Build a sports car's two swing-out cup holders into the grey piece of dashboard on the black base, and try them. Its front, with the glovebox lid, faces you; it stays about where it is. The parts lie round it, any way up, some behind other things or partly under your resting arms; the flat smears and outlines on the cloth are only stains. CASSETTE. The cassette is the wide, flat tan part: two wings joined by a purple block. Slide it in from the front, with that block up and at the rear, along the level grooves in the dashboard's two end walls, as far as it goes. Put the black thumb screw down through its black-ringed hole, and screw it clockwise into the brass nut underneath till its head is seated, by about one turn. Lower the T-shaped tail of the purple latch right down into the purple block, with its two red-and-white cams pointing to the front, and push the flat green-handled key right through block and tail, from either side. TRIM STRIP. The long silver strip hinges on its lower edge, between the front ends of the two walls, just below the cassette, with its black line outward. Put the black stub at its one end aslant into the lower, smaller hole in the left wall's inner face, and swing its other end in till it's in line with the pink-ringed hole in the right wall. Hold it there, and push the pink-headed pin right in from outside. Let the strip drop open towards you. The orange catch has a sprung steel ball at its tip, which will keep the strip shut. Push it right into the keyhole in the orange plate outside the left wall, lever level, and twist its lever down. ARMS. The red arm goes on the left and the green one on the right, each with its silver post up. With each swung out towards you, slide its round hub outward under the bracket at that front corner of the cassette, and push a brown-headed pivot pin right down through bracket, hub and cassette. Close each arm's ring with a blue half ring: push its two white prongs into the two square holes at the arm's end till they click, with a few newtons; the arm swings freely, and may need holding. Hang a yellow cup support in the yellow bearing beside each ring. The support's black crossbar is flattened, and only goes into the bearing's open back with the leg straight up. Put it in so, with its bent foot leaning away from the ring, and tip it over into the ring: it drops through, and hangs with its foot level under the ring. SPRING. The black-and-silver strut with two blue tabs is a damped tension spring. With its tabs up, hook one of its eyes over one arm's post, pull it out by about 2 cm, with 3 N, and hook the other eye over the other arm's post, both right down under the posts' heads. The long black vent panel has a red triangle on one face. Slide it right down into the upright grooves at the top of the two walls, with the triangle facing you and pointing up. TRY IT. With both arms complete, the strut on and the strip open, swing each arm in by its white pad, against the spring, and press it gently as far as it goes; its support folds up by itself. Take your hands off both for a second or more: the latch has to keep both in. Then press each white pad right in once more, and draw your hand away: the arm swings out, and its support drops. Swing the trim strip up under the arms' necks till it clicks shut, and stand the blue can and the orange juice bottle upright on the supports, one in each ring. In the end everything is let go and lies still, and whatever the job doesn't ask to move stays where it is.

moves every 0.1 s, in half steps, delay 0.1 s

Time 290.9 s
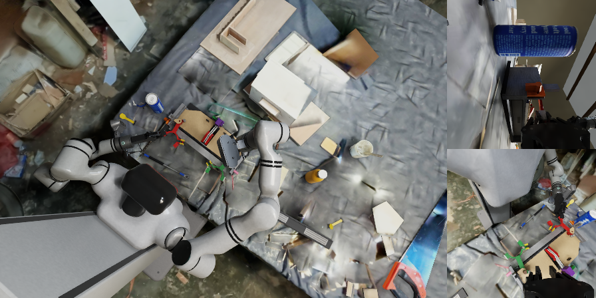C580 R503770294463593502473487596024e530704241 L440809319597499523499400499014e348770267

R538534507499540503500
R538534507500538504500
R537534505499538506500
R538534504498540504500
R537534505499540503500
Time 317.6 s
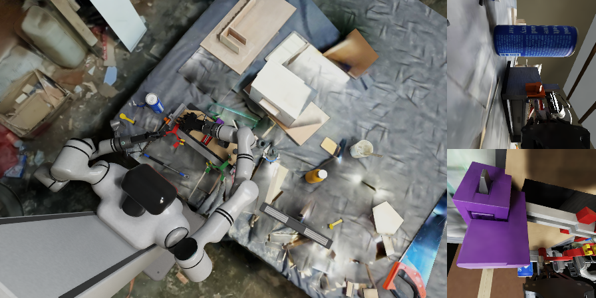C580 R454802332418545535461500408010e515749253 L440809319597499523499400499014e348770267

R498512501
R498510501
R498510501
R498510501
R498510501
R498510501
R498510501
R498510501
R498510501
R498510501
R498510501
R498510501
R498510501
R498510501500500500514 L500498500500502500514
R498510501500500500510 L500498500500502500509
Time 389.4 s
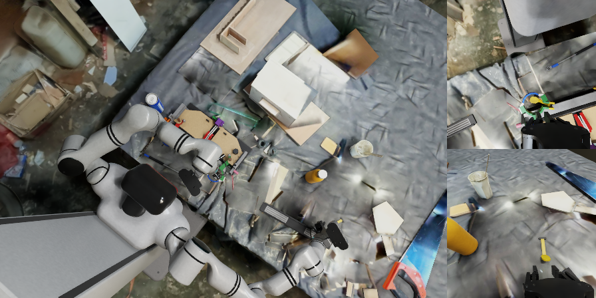C580 R607818221545586524548500412035e525748173 L491791277503600501444501583013e445709307

R510510494502504499500
R511506498
R510508494499504498500
R510508494
R503506498
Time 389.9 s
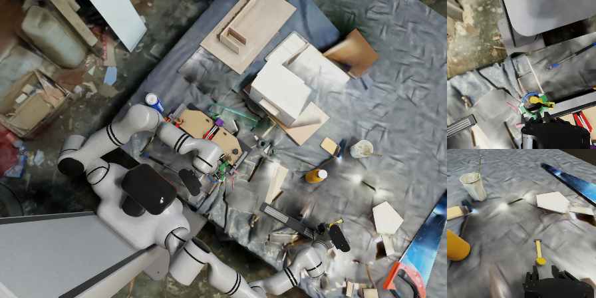C580 R610820219547585523545499411035e525749174 L491791277503600501444501583013e445709307

R500504500
R498504501
R498504501
R498504501
R498504501
R498504501
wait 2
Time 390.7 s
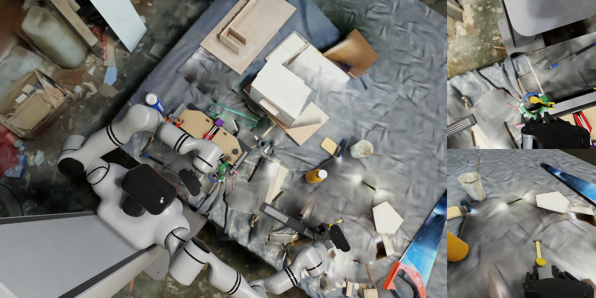C580 R611820219547585523545499411035e525749175 L491791277503600501444501583013e445709307

hold
R507516503
R512528504501500497500
R510524505
R509520506
R510516508
R509514506
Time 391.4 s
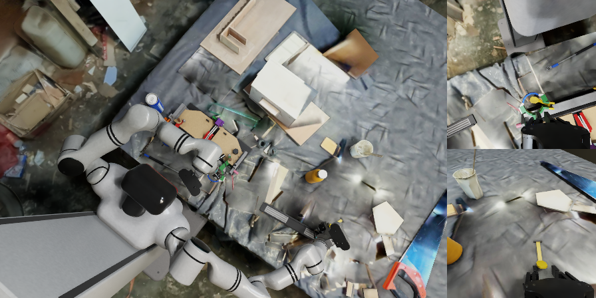C580 R613826219548585523545499411035e526752178 L491791277503600501444501583013e445709307

R505508504
R503508505
R506510506
R506512506
R507512507
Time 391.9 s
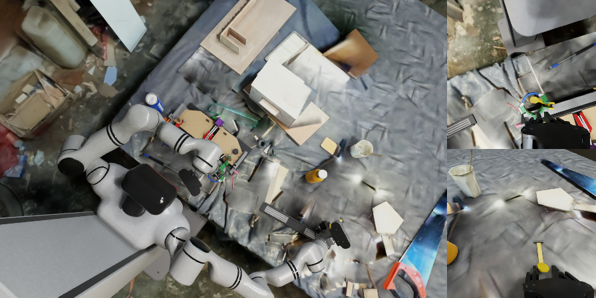C580 R615829220548585523545499411035e527753180 L491791277503600501444501583013e445709307

R503508505
R500502504503500501465
R499500503503500501465
R498498501500500500478
R498498501500500500480
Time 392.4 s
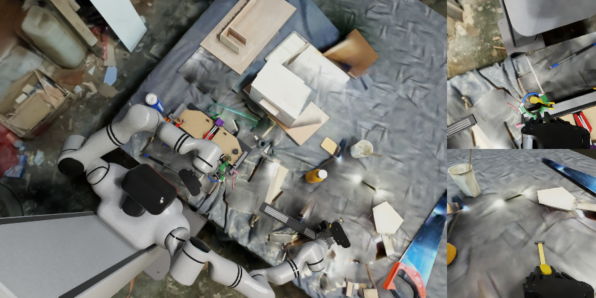C580 R616830221548585523545499411021e528753182 L491791277503600501444501583013e445709307

R500498500500500500480
R499500498500500500480
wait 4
R498480501 L482474521496484500500
R498458501501500502490 L465448539493466500500
R479458508498504511490 L462440548493464497500
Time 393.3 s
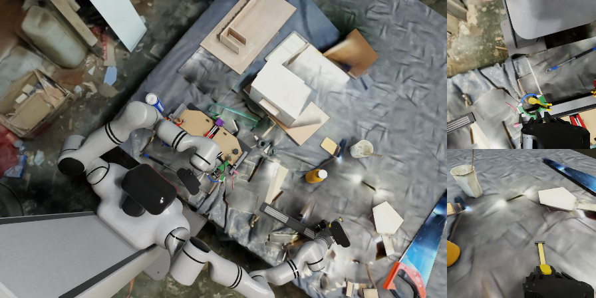C580 R615828221547585524545500411021e528752181 L488788279503600499437503578013e443708310

R455472519495508522490 L466446543493468497500
R459482521496502519490 L475460535494476499500
R457480523497504521490 L476460532494476499500
R443480527496506527490 L469454534494470499500
R453480527497504521490 L474460533497474499500
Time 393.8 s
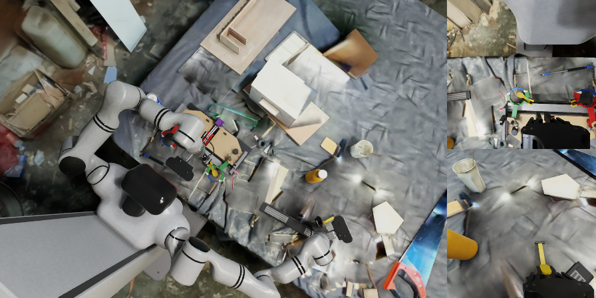C580 R603822225532593519539505408021e532746183 L480775288505600495419507558013e433701321

R455478526499504520490 L476464532496476500500e468494528
R443476527496506524490 L471462533494474499500e463496531
R449476528497504521490 L471468533494474499500
R449474528497504518490 L473474532494476499500
R443472527497506518490 L473478532494474499500
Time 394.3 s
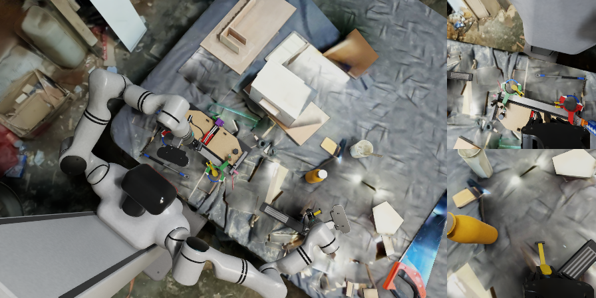C580 R590817232513598515533510406021e536742190 L473766296507599492408510537013e423698328

R441470533499502517490 L471478533494474499500
R441470531498502515490 L471484533494474499500
R441470531498504515490 L471490533496474500500
R441468531498502515490 L473492532496476500500
R464478521499500510490 L482494521497484499500
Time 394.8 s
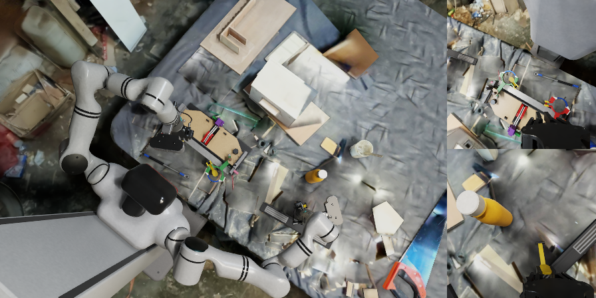C580 R574810239498599513527513405021e538739194 L466762304510599490402511514013e412696333

R464478521499502510490 L482498521497482499500
R449472523497504514490 L477500524494478499500
R441468533498502515490 L473500532494476499500
R462480522499500510490 L482500521497484499500
R459480521499500510490 L482500521497482499500
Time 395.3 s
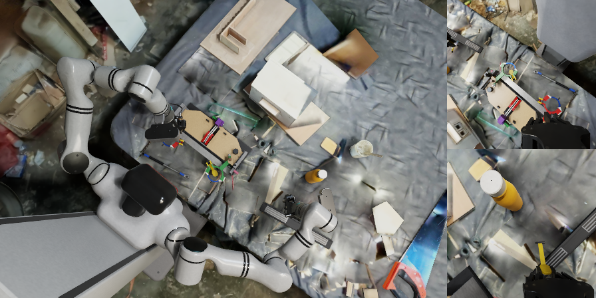C580 R562804245488599511523514404021e540737199 L460761310512599488401512496013e403696337

R445474526497504514490 L477500524494478499500
R437468535499502517490 L473500532494474499500
R460480523500500512490 L482500521497482499500
R460480523499500510490 L482500521497484499500
R445474526497504514490 L477500524494478499500e462510508
